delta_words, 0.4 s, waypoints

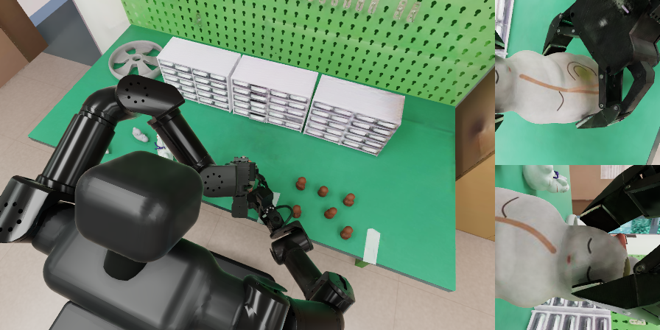R -25 951 491, -56 4 83, 83 0 56, 96. L -16 854 483, 3 80 60, -100 0 5, 57. Camera 1040, 0 87 50, 100 0 0

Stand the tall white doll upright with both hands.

R left 7 down 5 tipaway 1 ccw 1 close 41 L left 1 down 9 away 6 ccw 1 close 38
